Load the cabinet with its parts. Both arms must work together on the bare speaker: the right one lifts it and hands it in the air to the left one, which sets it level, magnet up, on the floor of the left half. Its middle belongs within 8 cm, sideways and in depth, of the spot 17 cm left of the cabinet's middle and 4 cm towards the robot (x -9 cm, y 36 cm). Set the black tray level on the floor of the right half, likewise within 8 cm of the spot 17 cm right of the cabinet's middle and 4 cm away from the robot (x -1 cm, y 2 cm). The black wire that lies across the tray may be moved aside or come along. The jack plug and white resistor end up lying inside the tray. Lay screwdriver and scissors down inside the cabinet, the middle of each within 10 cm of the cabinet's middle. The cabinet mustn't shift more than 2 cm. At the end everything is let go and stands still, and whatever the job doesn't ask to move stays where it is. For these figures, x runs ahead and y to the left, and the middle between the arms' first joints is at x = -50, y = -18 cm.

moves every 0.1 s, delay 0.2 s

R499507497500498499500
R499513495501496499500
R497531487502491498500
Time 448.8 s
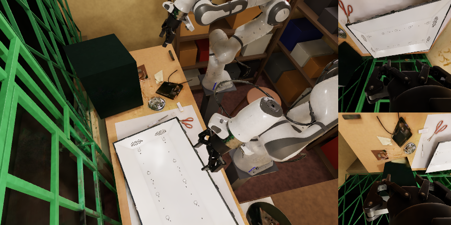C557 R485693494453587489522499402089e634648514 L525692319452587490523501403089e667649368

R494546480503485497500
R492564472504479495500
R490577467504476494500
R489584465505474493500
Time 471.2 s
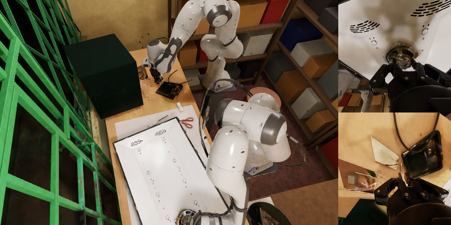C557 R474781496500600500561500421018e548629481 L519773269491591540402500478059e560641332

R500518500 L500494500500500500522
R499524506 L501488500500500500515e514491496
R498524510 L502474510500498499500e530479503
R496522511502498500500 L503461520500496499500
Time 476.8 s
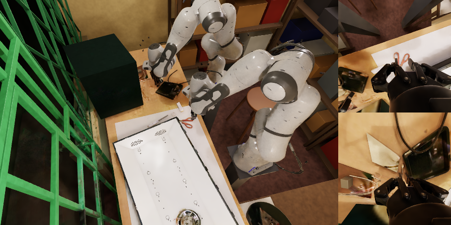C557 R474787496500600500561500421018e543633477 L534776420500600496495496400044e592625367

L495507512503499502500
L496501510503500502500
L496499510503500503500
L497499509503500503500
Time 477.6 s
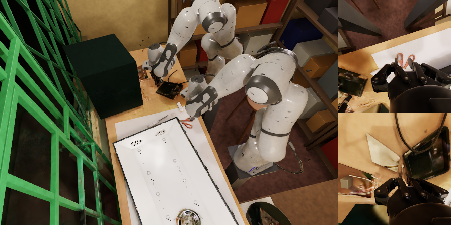C557 R474787496500600500561500421018e543633477 L532780422499600499496499400044e583627367

L503501501
L503501500
L502500500
hold
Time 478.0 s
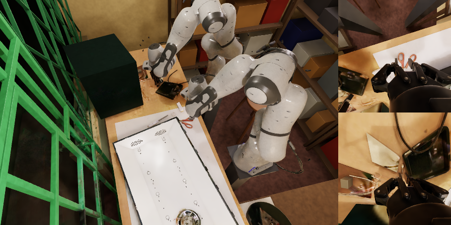C557 R474787496500600500561500421018e543633477 L532780423499600500496500400044e582627367

hold
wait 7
R500500499 L500504499
R500502498 L500509499500499500500
R500503498 L500516499500498499500
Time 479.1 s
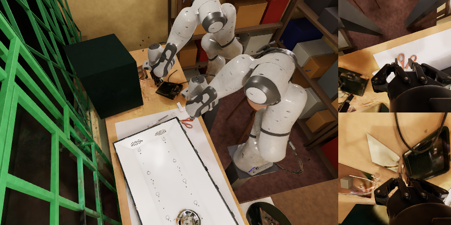C557 R474787496500600500561500421018e543633477 L533780423499600500496500400044e581628367

R500504499 L499521499
R500505502 L499523501500498498500
R499506504 L500522502
R498507505 L499518504
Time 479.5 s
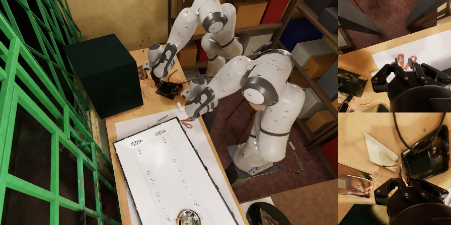C557 R474788494500600499561499421018e542633477 L533784422498600499498499400044e579629368

R498507506 L497514505
R499508506 L495511505
R500509506 L494509505
R500510506 L494507505
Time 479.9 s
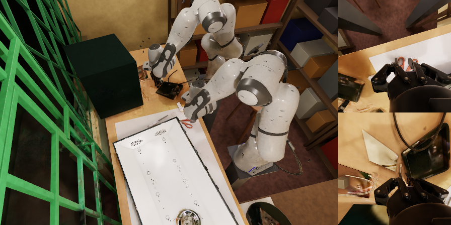C557 R474788494500600497561498421018e542633477 L534787422499600500498500400044e575630369

R501511506503500499500 L495506505
R501511507503500499500 L495505504
R502511507504500499500 L495505504
R503511507504500499500 L495504503
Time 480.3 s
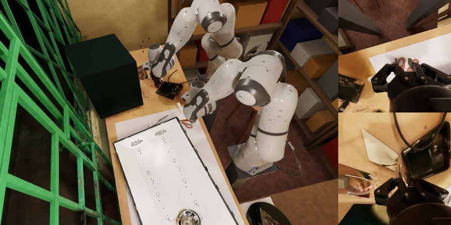C557 R473788494499600496561497421018e541633477 L534788422499600500499500400044e574631369

R501508507504500500500 L497503502
R499506507503500500500 L499502501
R497504507
R498503507502500500482 L500500499500499500460
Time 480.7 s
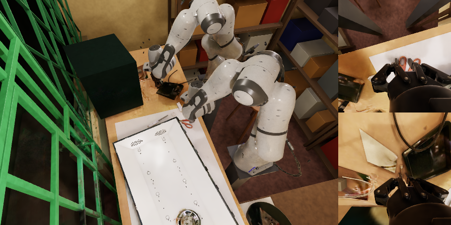C557 R474790494501600498561498421018e541634476 L532789423500600500499500400044e573632370

R499503506502500500482 L500499499500499500460
R500503505502500500486 L500499499500500500460
R501503503502499500492 L500499499500500500469
R501503503502499500492 L500499499500500500474
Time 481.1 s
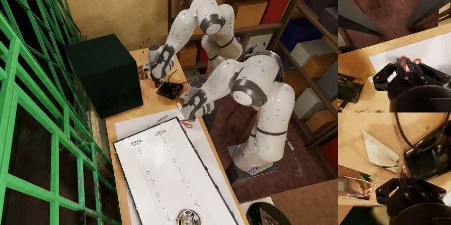C557 R473790495500600498561498421009e540635476 L532790423500600500499500400026e572632370

R502503503502500500492 L500499499500500500474
R502503502 L500499499500500500474
R502503502
R502503502
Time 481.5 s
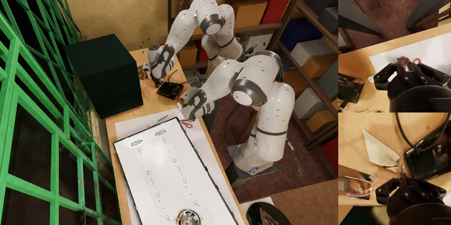C557 R473790495500600498561499421009e540635475 L532789423500600500499500400026e572632370

R502503502
R502503502
R502503502
R502503502
R502503502
R502503502
R502503502
R502503502
R502503502
R502503502
R502503502
R502503502
R502503502
R502503502
R502503502
R502496502 L503493501
R502490502 L504487502
R507476501501509500492 L506469505
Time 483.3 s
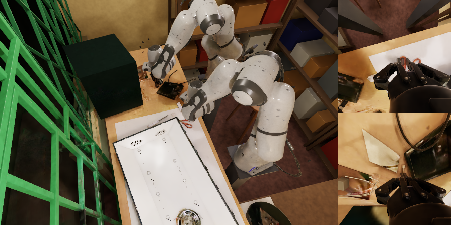C557 R473790495500600498561499421009e541634475 L532789424500600500499500400026e574632370

R513463498501518499492 L508454506
R525462491499530499492 L511434508
R537468481495539499492 L512420509497501502490
R546482476492545499492 L510414494497500503490
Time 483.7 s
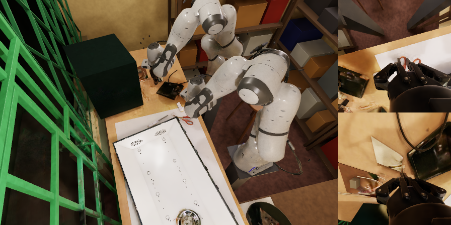C557 R471781500497600506546507411009e548631477 L534777428503600502500502400026e587627368

R551493475491548498492e538482527 L506413481497498503490
R551502477492549497492 L498436454498495503490
R549505480494550496492 L492460432499493503490
R543510484496547496492 L488483416499492501490
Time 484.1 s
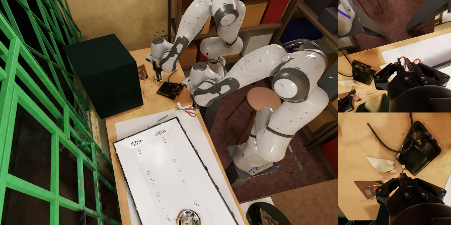C557 R480776496496600502508503400009e558627480 L535756425501600500502500400026e608623365

R538512490498544496492 L487496409499491500490
R529523495500531497492 L486500410500491499490
R521534497500519497492 L485500412500491499490
R514534497499511498492 L485500414500491500490
